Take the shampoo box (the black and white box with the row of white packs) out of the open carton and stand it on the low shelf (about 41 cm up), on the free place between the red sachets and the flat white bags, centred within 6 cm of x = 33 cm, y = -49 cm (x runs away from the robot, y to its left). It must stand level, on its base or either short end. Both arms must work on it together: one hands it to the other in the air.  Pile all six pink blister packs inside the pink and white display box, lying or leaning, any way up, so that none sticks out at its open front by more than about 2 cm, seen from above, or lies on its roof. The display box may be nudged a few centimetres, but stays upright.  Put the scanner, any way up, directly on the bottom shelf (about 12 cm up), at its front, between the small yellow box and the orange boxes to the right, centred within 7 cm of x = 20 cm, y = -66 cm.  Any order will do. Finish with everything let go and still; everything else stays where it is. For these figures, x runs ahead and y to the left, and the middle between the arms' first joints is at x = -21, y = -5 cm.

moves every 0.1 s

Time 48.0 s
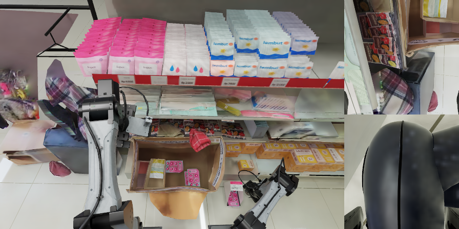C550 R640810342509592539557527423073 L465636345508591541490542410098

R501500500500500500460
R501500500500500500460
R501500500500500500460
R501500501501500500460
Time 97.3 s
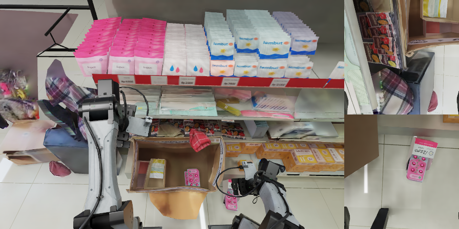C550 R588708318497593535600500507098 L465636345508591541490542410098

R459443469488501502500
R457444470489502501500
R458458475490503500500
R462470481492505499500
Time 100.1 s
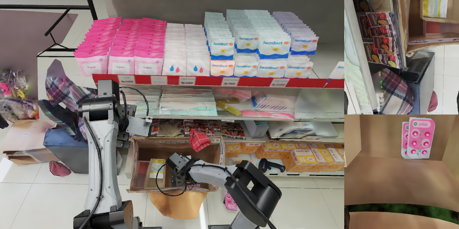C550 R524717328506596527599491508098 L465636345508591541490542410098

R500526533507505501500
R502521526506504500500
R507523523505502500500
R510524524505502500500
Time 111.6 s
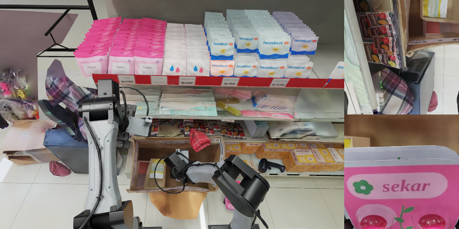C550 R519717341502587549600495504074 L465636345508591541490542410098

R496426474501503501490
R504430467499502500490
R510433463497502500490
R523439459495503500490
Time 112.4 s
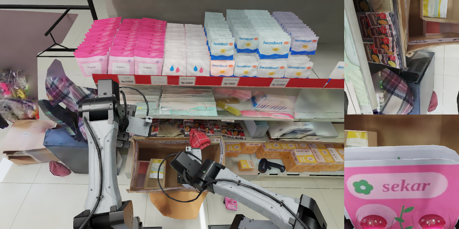C550 R528682322500589546600500500074 L465636345508591541490542410098

R537495483492503500490
R537500483492501500490
R538502484493500501490
R545502485493501501490
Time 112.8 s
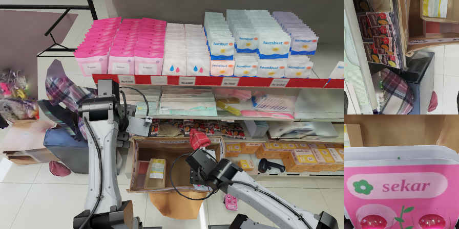C550 R541681319503592539600499493074 L465636345508591541490542410098

R533500487495499501490
R531502487495498501490
R533505487495498501490
R541507486494499501490
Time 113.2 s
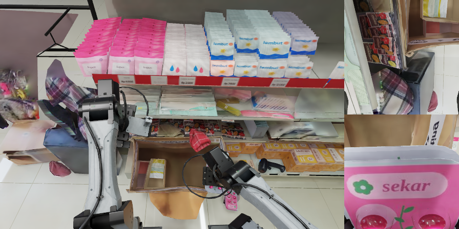C550 R553682317505594535599499488074 L465636345508591541490542410098

R529504488496497502490
R527506487496496502490
R528510487496496502490
R536512486495499501490
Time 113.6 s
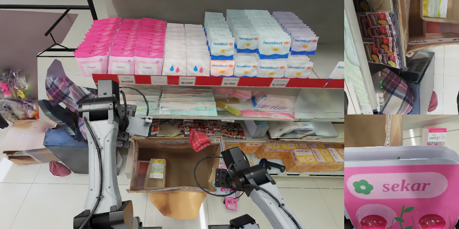C550 R565684314506595530598499482074 L465636345508591541490542410098

R525509489497496501490
R521513491497494502490
R522519492497494502490
R528524493497497502490
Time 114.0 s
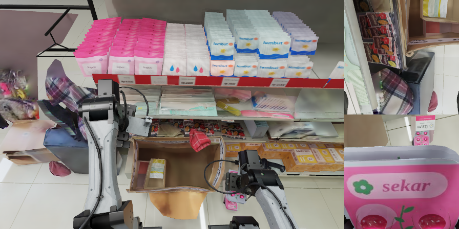C550 R576690310508597522598497478074 L465636345508591541490542410098

R519517498500495502490
R514520503502493502490
R513527506501493503490
R516535505500495503490
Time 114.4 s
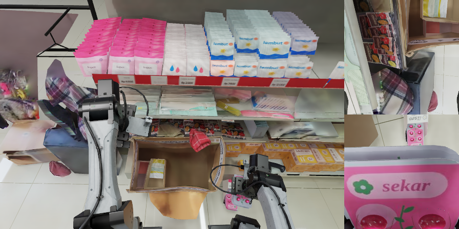C550 R582698307507598517597497478074 L465636345508591541490542410098

R512526507501495502490
R511526510503494502490
R511529512504494502490
R514536509503496502490
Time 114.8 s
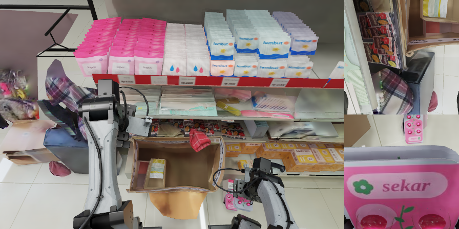C550 R587709307504599510598498479074 L465636345508591541490542410098

R510527510504496501490
R511527511505496501490
R513529513506496500490
R514537509503496501490
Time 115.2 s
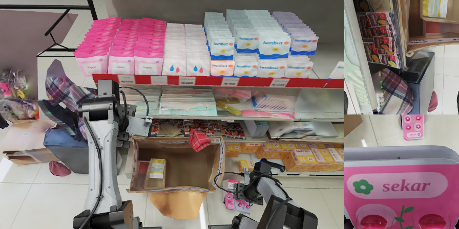C550 R590721306502600506598499479074 L465636345508591541490542410098

R510528508504496501490
R512527510505496500490
R514529511506496500490
R513538507504497501490
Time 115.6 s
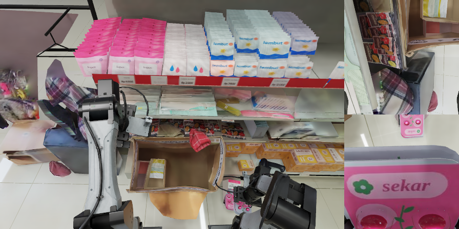C550 R593732306500600502598500480074 L465636345508591541490542410098

R510529506504497501490
R511528509506496499490
R514530511506496499490
R513538506504497500490
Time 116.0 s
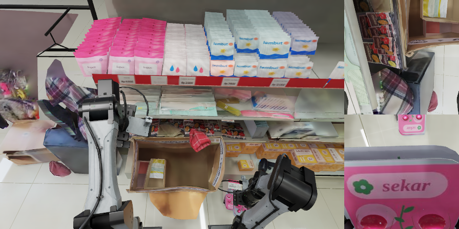C550 R595744304498600498598502481074 L465636345508591541490542410098

R511528506504497500490
R515527511507497498490
R518529513507497497490
R517538508505497498490
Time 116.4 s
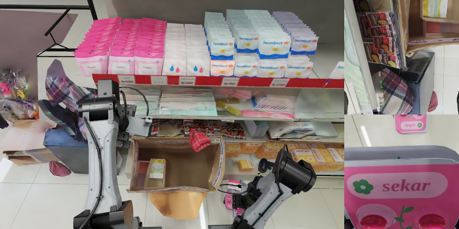C550 R597755303497600497598502482074 L465636345508591541490542410098

R513528505504497498490
R513528506505497497490
R514530506505497497490
R514538502504497498490
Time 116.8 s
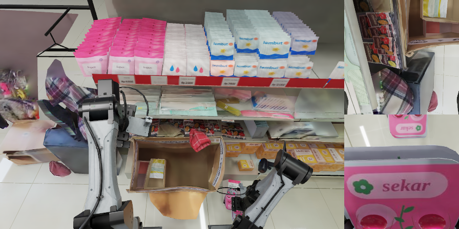C550 R599767303497600498599502483074 L465636345508591541490542410098

R510528500504498499490
R511528502505498498490
R510531502505497498490
R509537501505497498490
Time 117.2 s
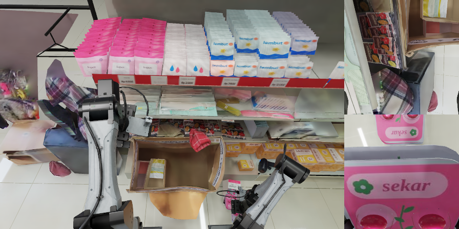C550 R602778302499600499599501483074 L465636345508591541490542410098

R507528500504497499490
R507522503506497498490
R508519507507498498490
R506519506507498498490
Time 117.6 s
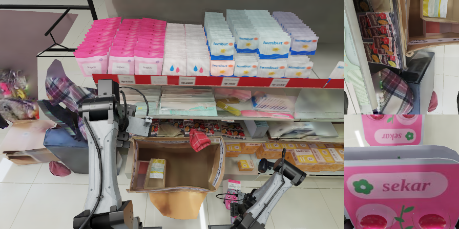C550 R604787301501600502599499484074 L465636345508591541490542410098

R503516504506498500490
R502512505506498500490
R502509506506498500490
R500505506506498501490
